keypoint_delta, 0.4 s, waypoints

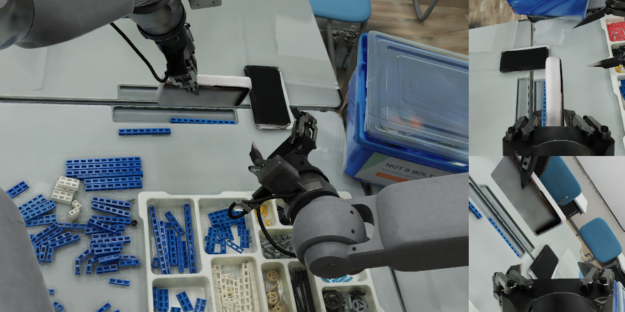R 234 736 621, -10 40 91, 52 -76 39, 88. L 94 705 664, 40 89 23, 14 19 -97, 33. Camera 864, 18 79 59, 98 -22 0

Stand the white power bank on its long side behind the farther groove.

R505501559492528465552580472 L468531531493491552502500487
